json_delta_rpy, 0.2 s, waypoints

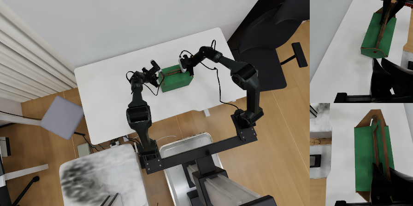R 415 -46 190, 0 50 -86, 100 -2 -1, 13. L 407 133 233, 21 -54 -82, -94 -35 -1, 14. Camera 42 257 1255, 20 -6 -98, -29 -96 0

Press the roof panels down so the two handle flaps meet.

{"right": {"position": {"x": -2.4, "y": 1.9, "z": -5.7}, "rotation": {"roll": 0.0, "pitch": -0.1, "yaw": 0.4}, "grip": 0.05}, "left": {"position": {"x": 0.1, "y": 0.1, "z": 0.1}}}
